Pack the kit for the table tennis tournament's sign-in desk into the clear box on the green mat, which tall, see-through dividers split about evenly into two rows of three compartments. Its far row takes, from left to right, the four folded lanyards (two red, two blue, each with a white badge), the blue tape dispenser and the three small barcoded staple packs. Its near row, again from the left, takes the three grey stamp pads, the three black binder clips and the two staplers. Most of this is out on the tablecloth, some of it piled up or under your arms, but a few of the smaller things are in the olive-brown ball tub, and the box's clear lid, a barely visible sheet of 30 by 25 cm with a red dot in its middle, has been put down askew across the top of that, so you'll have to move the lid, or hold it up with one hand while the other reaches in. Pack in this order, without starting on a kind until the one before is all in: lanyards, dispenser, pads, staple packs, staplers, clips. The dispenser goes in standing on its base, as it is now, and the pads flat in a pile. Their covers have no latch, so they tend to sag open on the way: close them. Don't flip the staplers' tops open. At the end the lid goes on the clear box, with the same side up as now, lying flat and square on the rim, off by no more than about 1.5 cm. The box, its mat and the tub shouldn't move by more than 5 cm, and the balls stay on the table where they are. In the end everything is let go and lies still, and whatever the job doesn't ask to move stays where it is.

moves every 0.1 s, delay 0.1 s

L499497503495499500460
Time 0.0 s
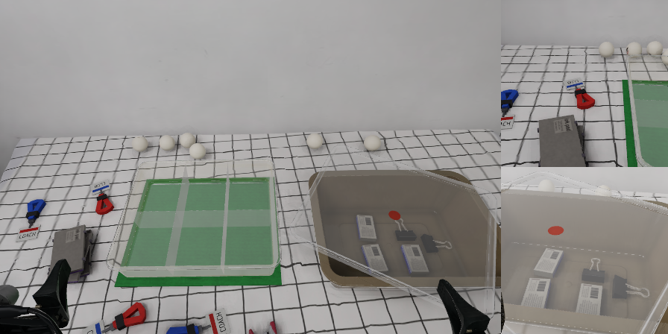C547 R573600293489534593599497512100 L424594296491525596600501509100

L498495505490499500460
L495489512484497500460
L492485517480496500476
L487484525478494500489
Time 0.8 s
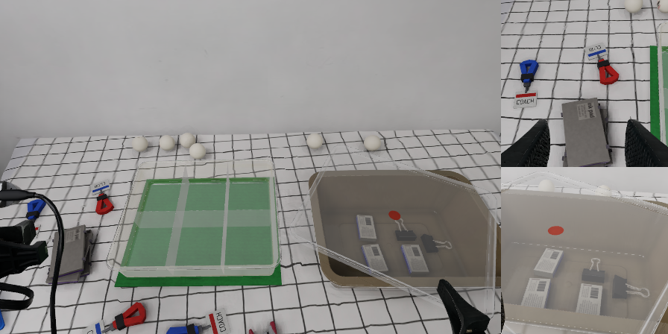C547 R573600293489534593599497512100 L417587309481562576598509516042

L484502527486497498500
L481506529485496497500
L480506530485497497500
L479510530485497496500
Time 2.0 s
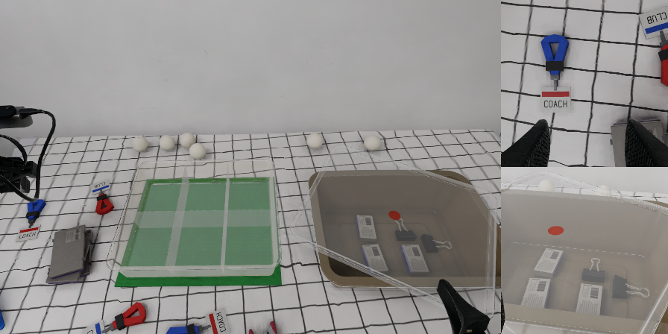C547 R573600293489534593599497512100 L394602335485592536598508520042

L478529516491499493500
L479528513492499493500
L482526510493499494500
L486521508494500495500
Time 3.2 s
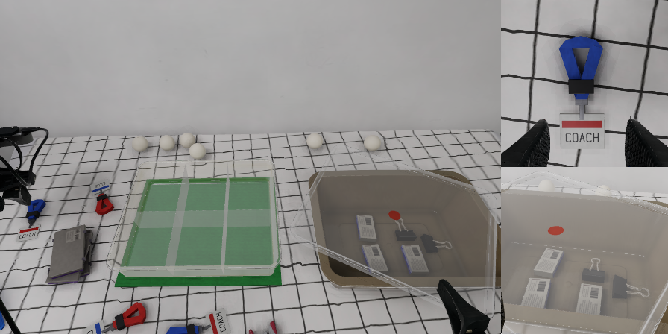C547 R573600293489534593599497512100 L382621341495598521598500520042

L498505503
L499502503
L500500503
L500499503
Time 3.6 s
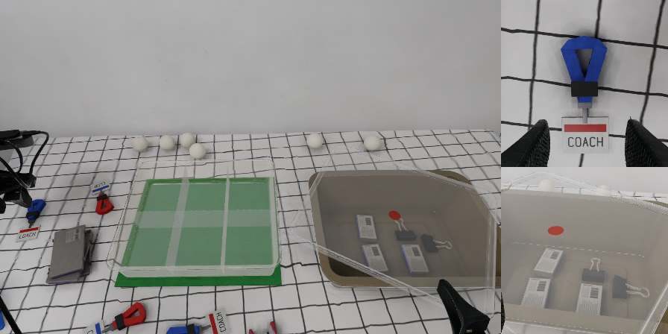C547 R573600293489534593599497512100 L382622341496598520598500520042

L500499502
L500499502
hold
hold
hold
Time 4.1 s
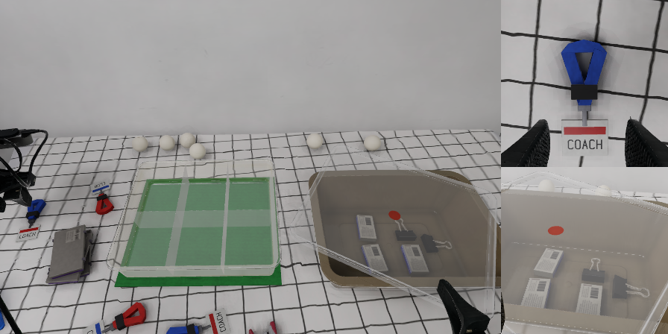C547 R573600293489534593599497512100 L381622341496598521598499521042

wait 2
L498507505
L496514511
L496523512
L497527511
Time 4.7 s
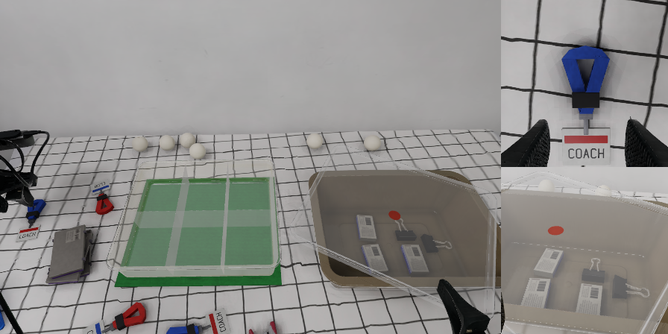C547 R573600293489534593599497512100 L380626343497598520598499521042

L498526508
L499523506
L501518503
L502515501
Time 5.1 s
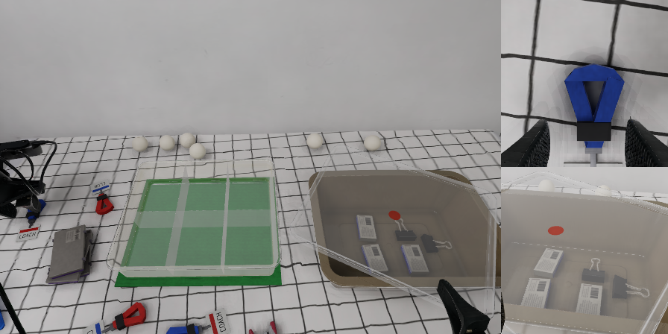C547 R573600293489534593599497512100 L379633345497598521598499522042

L502509500500501500494
L503505500500501500494
L503503499500501500488
L503502499500501500488
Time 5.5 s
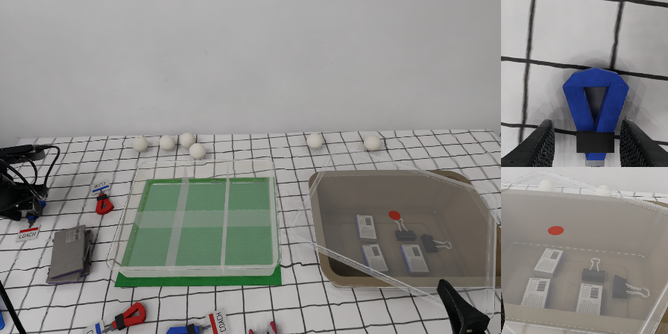C547 R573600293489534593599497512100 L379635345497598521598499521031

L503502499500501500488
L503502500500500500488
L502502499500500500488
L502503499500500500488
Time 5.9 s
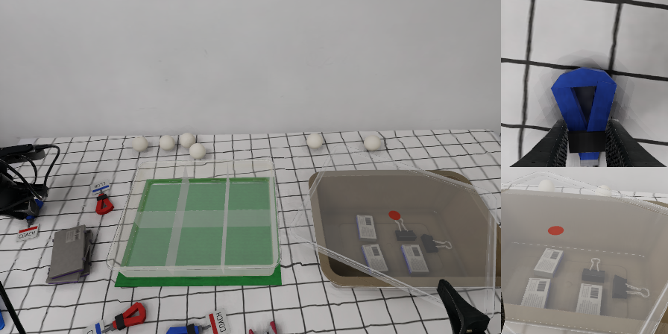C547 R573600293489534593599497512100 L379635345497598521598499521021

L502503499499500500494
L502503499499500500494
L502496499499500500494
L502490499499500500504
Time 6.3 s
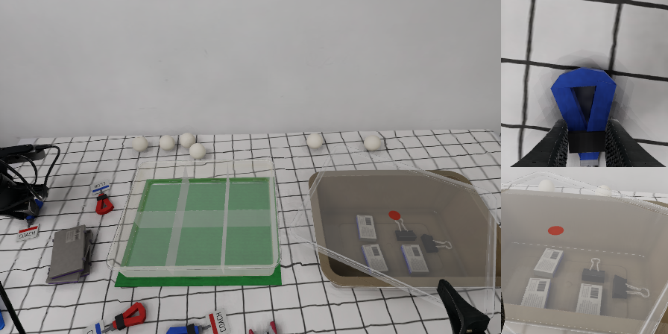C547 R573600293489534593599497512100 L379635345496598522598499521021

L504477499499501500500
L505465499499502501500
L510452501500503502500
L514445504502504504500
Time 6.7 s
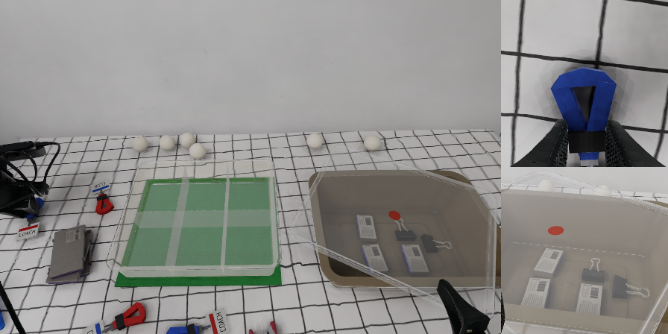C547 R573600293489534593599497512100 L382629344498598519598498519021

L511458504502503504500
L504473503501501503500
L498485502
L496488501
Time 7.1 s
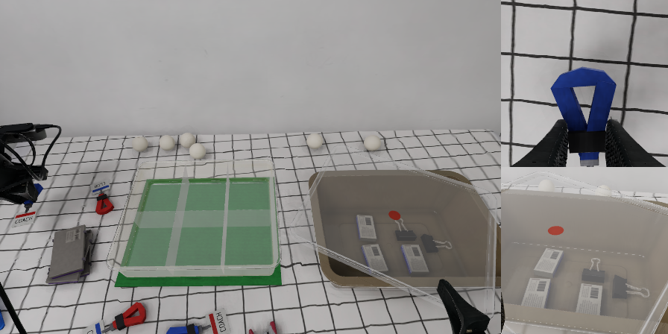C547 R573600293489534593599497512100 L385622345497598520599500517021

L496489502
L496489502
L497490502
L498492501
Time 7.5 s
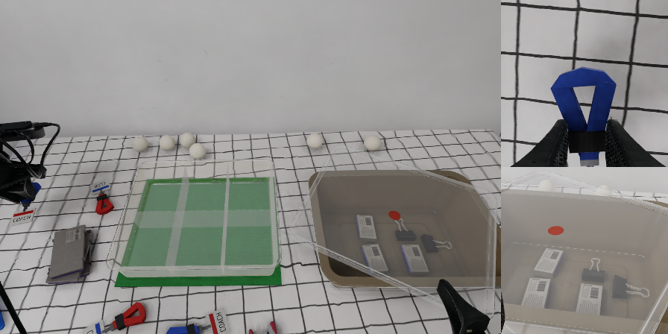C547 R573600293489534593599497512100 L385620346496598520599501517021

L499496500
hold
hold
hold
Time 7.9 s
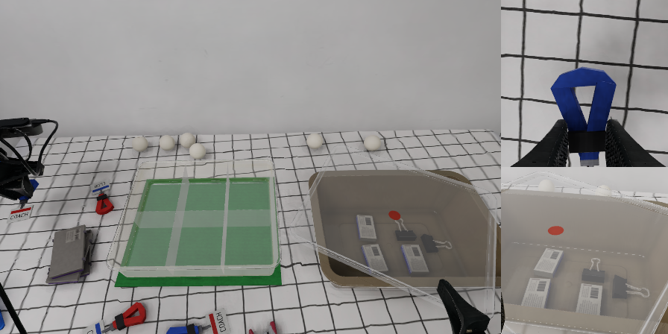C547 R573600293489534593599497512100 L385619346495598521599501517021

L507492501500502500500
L515483502500503501500
L528482504500505502500
L538485506500505502500
L535491505500504501500
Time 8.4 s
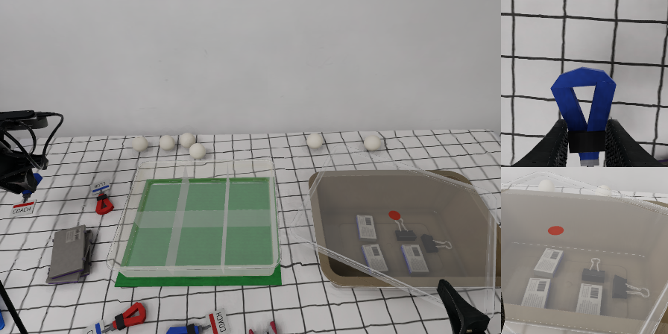C547 R573600293489534593599497512100 L391613347494597522599503513021

L537497502499504501500
L540501501498504501500
L538502501498504501500
L540502503499505502500
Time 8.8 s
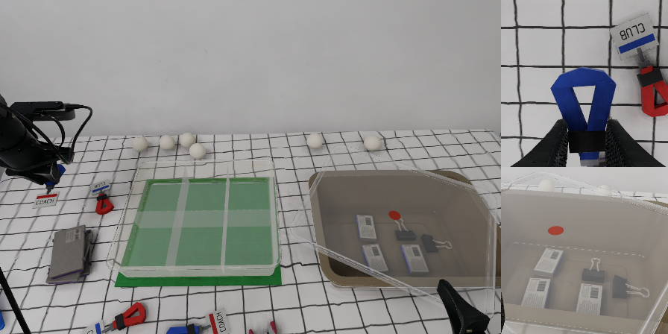C547 R573600293489534593599497512100 L404611349494597522600505508021

L540503503499505502500
L537503502499504502500
L539503503499504502500
L540503503499504502500
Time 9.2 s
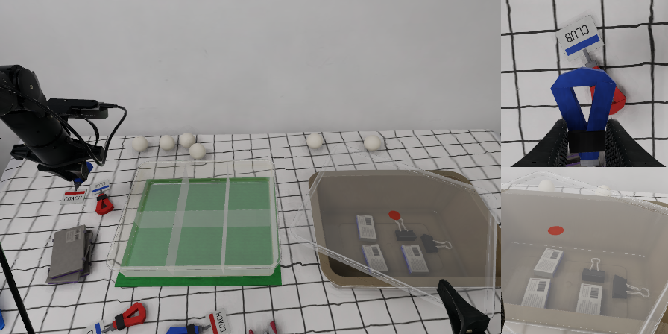C547 R573600293489534593599497512100 L416611350492597521600507503021

L538503503499504501500
L539504503499505501500
L540505505499505502500
L537506505499504502500
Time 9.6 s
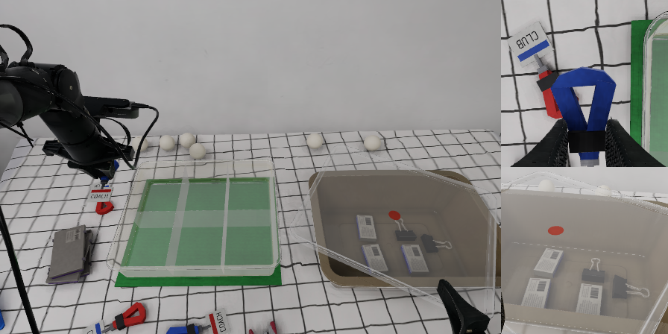C547 R573600293489534593599497512100 L430611351492597522600509497021

L537512505498504502500
L537517505498504502500
L535518504498504502500
L524528503498503502500
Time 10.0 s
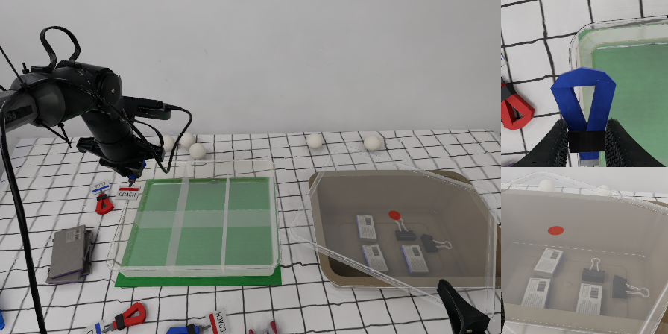C547 R573600293489534593599497512100 L442614353491597522599511492021

L513538503
L506536503500502501500
L503538501
L502537501
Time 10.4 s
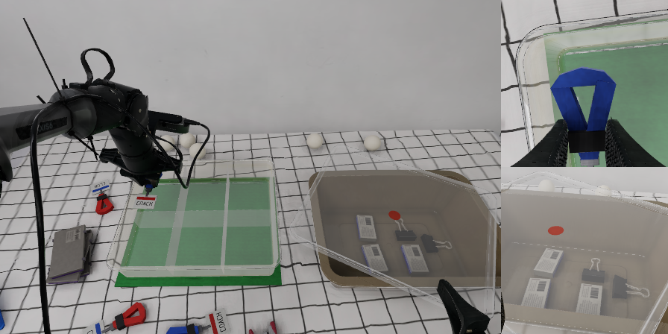C547 R573600293489534593599497512100 L445623353490597521599513490021

L502533501
L502528500
L501519499499500500514
L501513499499501500508
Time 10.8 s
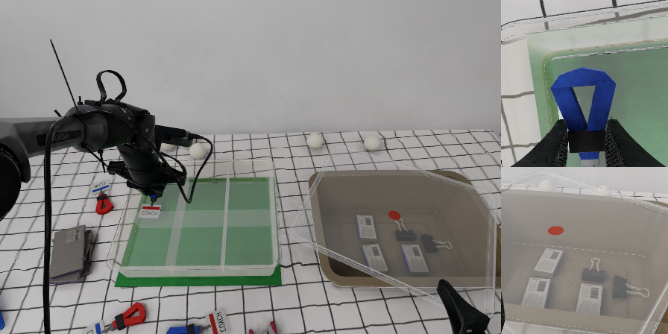C547 R573600293489534593599497512100 L445630354490597522599513490025

L501501498
L501491498
L501476497
L501461498
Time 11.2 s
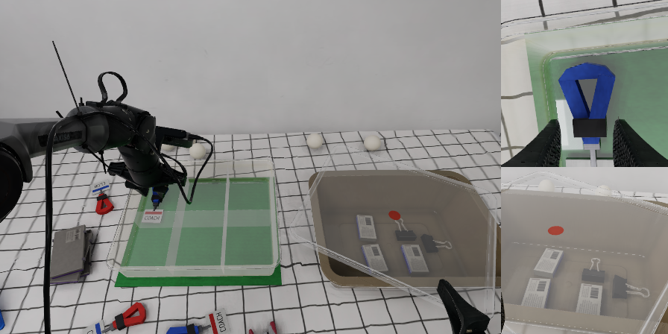C547 R573600293489534593599497512100 L445628354489597522599513490029

L492457498500495498512
L482460497500489496512
L470475496500484495506
L461487496501481494500
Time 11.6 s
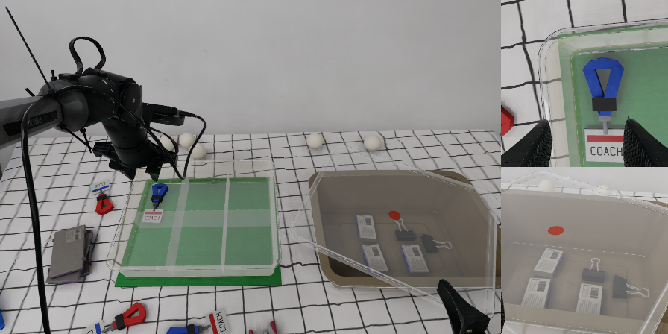C547 R573600293489534593599497512100 L441614354489597522599512498040

L468496497500485495500
L468502497500485495500
L465504496500484494500
L471505496500486495500
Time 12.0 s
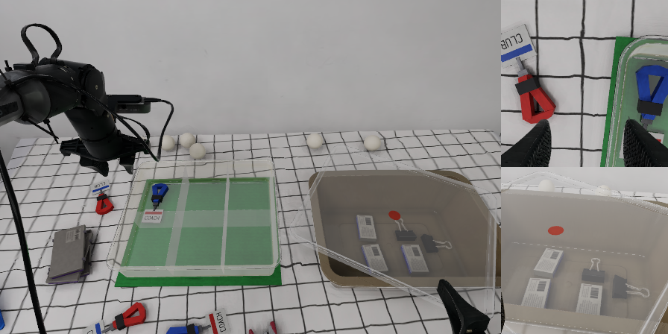C547 R573600293489534593599497512100 L429612353490597521599507516040

L472508497500486495500
L476511499501487496500
L478512499501488496500
L481514499501490496500
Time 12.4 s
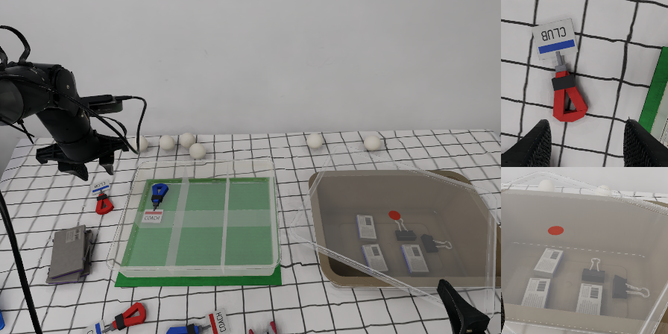C547 R573600293489534593599497512100 L420613353490597520595504530040

L488513499500493497500
L493515500500494497500
L496517500499495497500
L497518500499495497500
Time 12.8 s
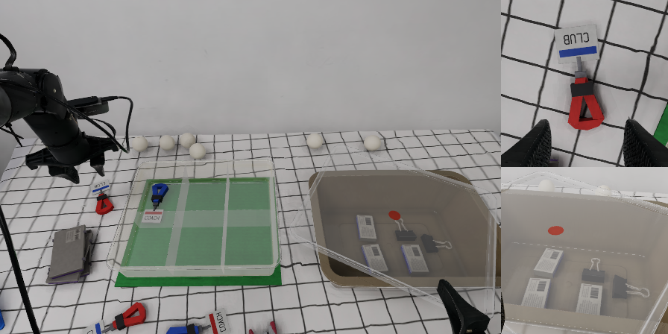C547 R573600293489534593599497512100 L417615353490597521593502536040

L497518499499495497500
L496518499499495497500
L496517499500495497500
L497517500500495498500
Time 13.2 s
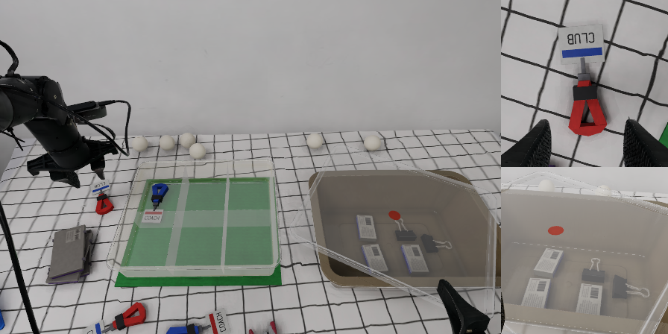C547 R573600293489534593599497512100 L416618353491597520592500540040

L498514500499496498500
L499511499499497498500
L499509499
L500508499
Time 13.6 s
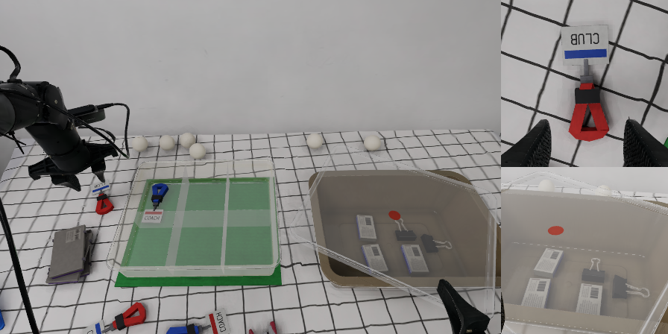C547 R573600293489534593599497512100 L415619353491597520591500542040

L500508499
L500508499
L500507499
L500505499
L500502500
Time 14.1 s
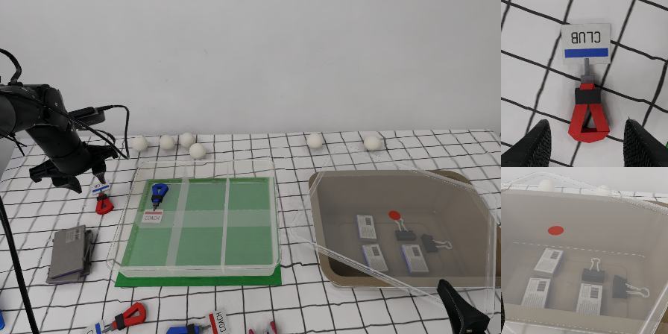C547 R573600293489534593599497512100 L415621353492598520590499543040

hold
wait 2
L498507506
L496514511
L495523513500499500500
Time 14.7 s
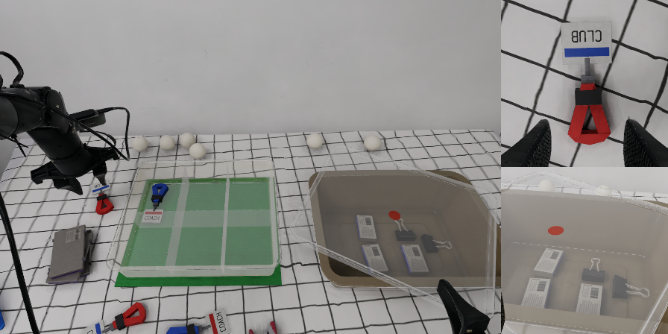C547 R573600293489534593599497512100 L415624353492598519590499543040

L496526513501498500500
L497525510
L499522507
L499516505
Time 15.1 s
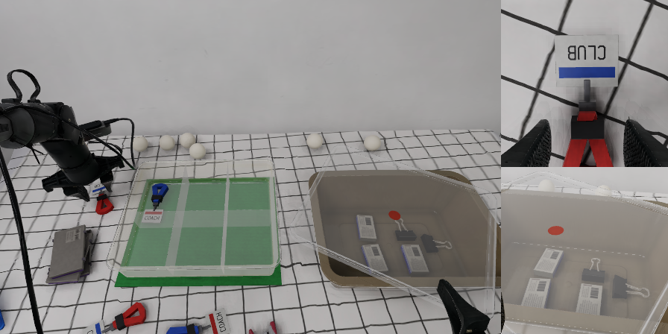C547 R573600293489534593599497512100 L414633356492598519589498545040

L499512502
L500507500500500501494
L500503500500500501494
L500501500500501501488
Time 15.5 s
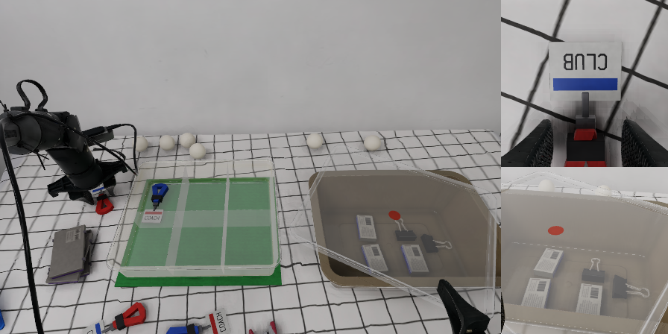C547 R573600293489534593599497512100 L414636356492598519589498546035

L501500500500501501488
L501500500500501501488
L501500499500501501488
L500500500500501501488
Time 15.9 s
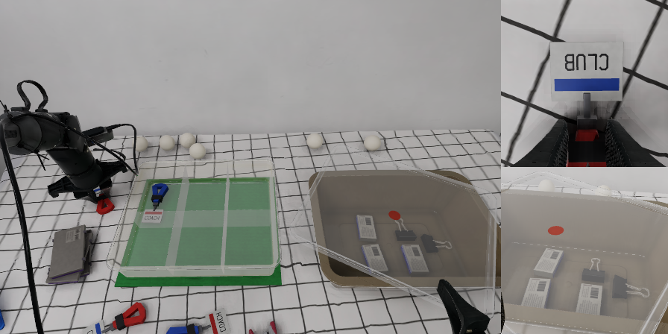C547 R573600293489534593599497512100 L414636357492598519588498547020

L499500500500501501489
L499500499500501501494
L499500499500501500494
L500494499500501500494
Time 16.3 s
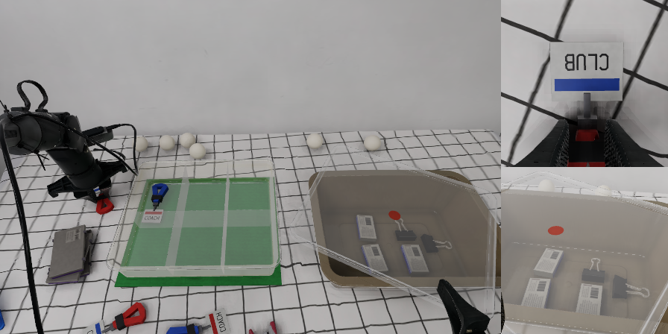C547 R573600293489534593599497512100 L414636357492598520589498546020

L500488499499501500504
L502475498499503500500
L503462499500505500500
L511451500501508500500
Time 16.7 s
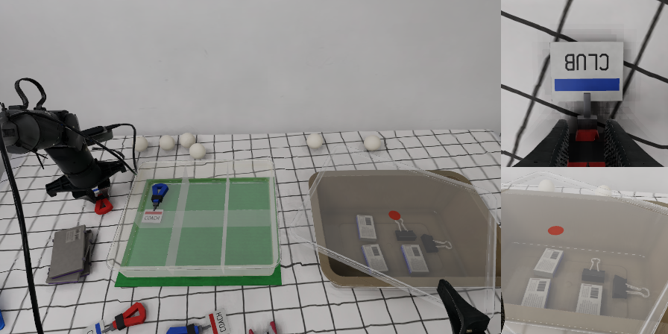C547 R573600293489534593599497512100 L414632355492598518590500544020

L518447500501509500500
L515462500501507499500
L512477500501504499500
L507489501
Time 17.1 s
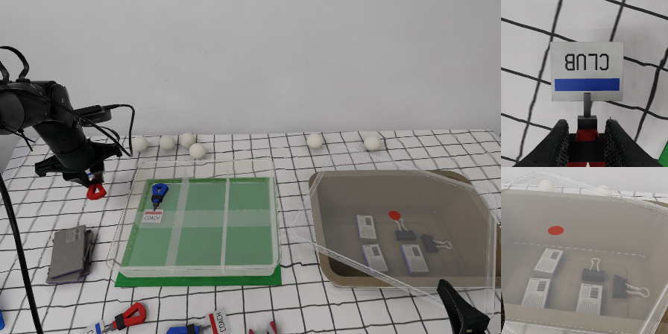C547 R573600293489534593599497512100 L416621355492598519593500537020

L505493501
L505493502
L505493502
L504493502
L503495502
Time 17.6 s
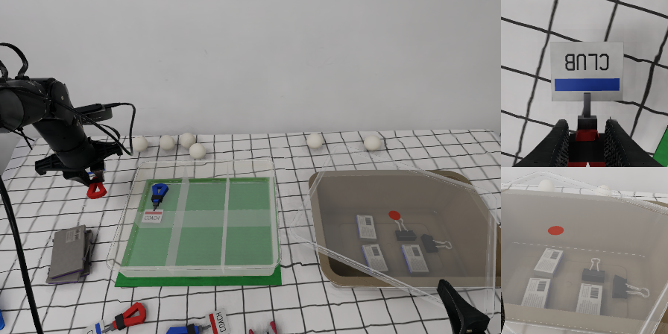C547 R573600293489534593599497512100 L417620355493598519593500537020

L501497501
hold
hold
hold
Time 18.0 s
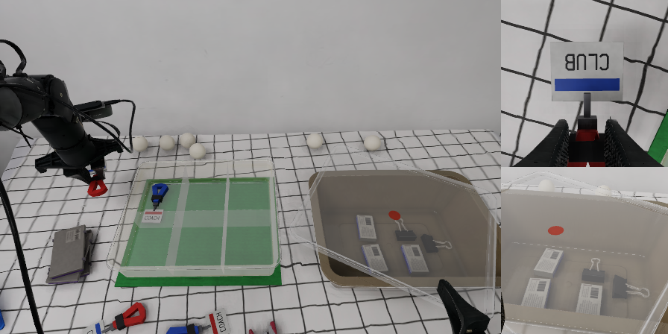C547 R573600293489534593599497512100 L418619355493598520593499537020

L509493499500504500500
L518486497500507500500
L531485495500510500500
L539489494500512500500
L535494494499510500500
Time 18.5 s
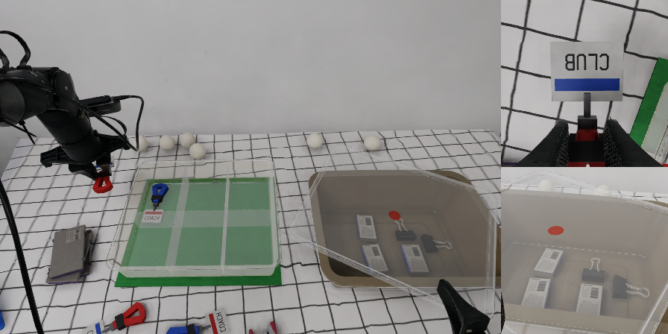C547 R573600293489534593599497512100 L426614355495598521596499528020

L535500492499510500500
L537504491498511500500
L536504491499511500500
L537506492499511500500
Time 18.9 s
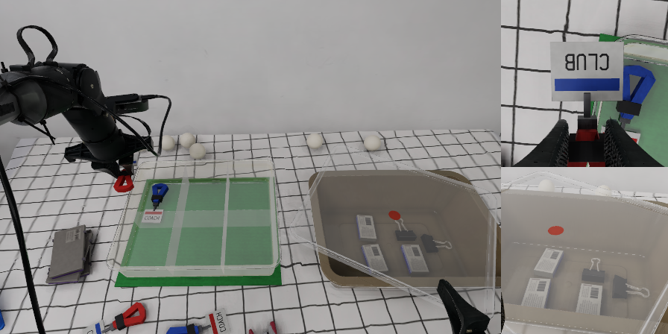C547 R573600293489534593599497512100 L438613353498598521599499515020

L539508492500511500500
L535509494501510500500
L527522496501509500500
L518533498501507500500
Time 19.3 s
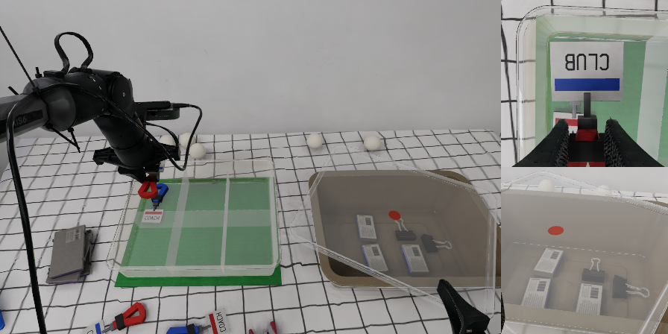C547 R573600293489534593599497512100 L450615350501598521600499503020

L510531500500504500500
L504534500
L501536500
L500533500
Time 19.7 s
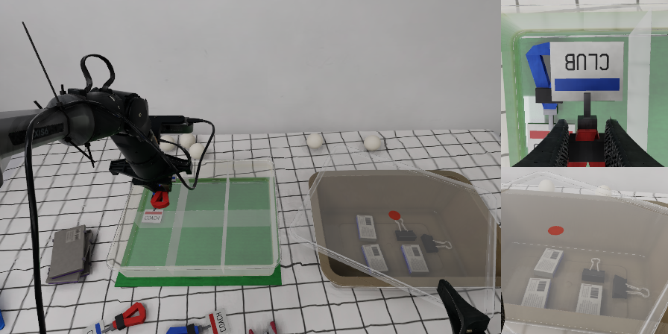C547 R573600293489534593599497512100 L452624350501598522600499500020

L500529500
L500519500500500500514
L500513499500500500508
L499500498
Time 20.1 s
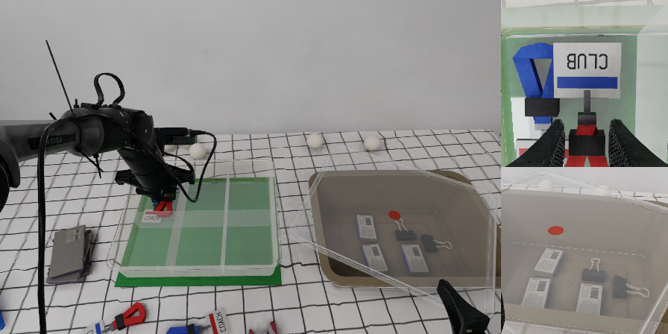C547 R573600293489534593599497512100 L452629351502598522600498499030

L499489497
L499473496499502501500
L499458496499503501500
L496461484499510501513
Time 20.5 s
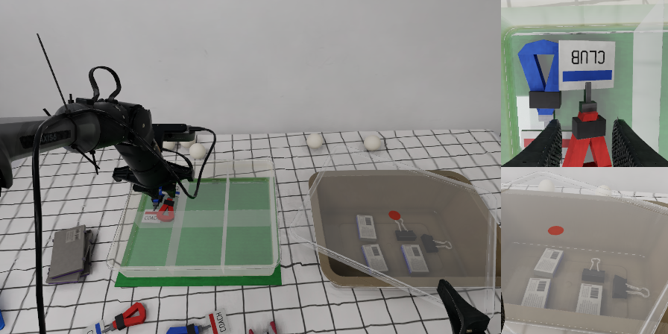C547 R573600293489534593599497512100 L452622350501598521600499498028

L493472470498515501513
L493486471498514501507
L491496466497515501500
L490500462497516501500
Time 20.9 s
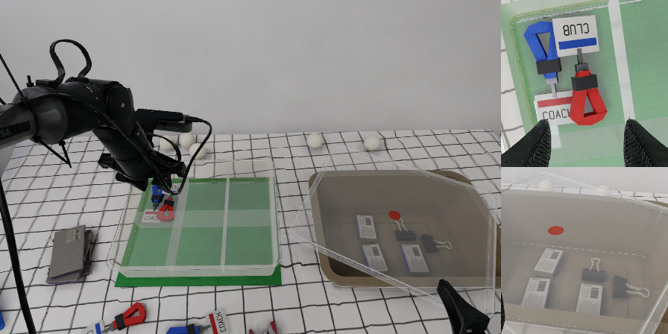C547 R573600293489534593599497512100 L452613342505598520598499481040

L490502467497514501500
L491502466498515501500
L490503463499517501500
L491503468499514501500
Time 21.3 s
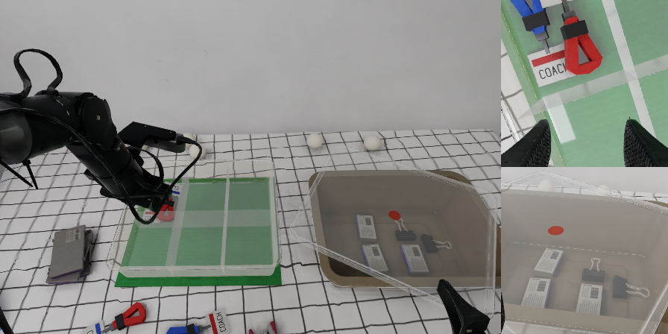C547 R573600293489534593599497512100 L449612329508598516593499463040

L491504468500515501500
L490504465500516500500
L491504469500514500500
L491505467500515500500
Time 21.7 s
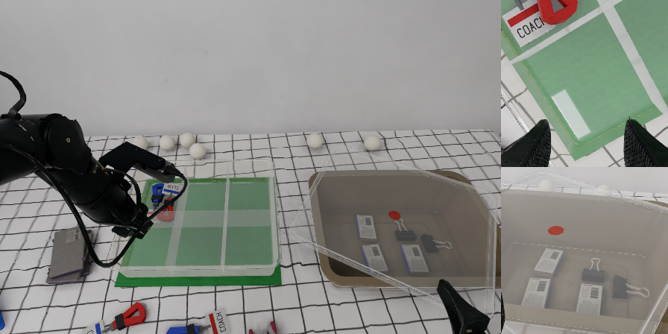C547 R573600293489534593599497512100 L447612318511598515584499446040

L491505464500516500500
L492505468500514501500
L492507466499515501500
L491508462499516500500
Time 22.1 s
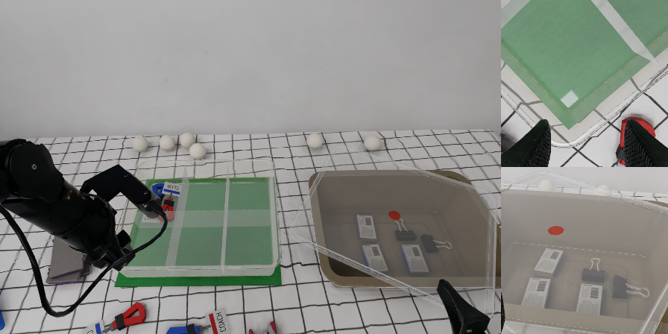C547 R573600293489534593599497512100 L444612308513598514574500433040

L492508466499515500500
L493511468499514500500
L494512470498512500500
L494513472498511500500
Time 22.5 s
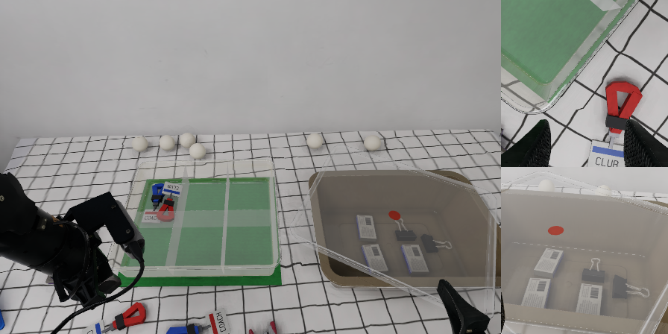C547 R573600293489534593599497512100 L442614298515598513561501421040

L495512476498510499500
L496509483498506499500
L497510487499505499500
L498512490499504500500
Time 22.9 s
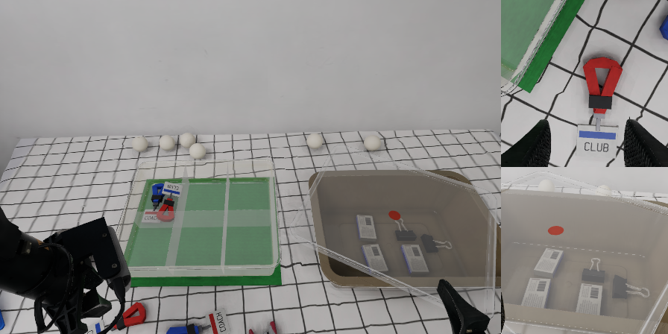C547 R573600293489534593599497512100 L441616293517598511553500415040

L498513491499504500500
L498512492499504500500
L498512494499503500500
L497512494499503500500
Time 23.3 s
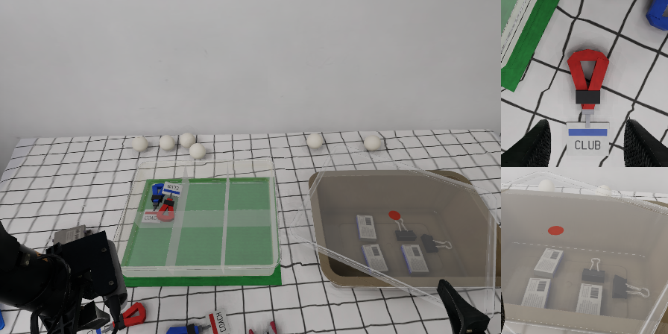C547 R573600293489534593599497512100 L441619290518598509547500412040

L497512494499502500500
L498510495
L498508496
L498506497
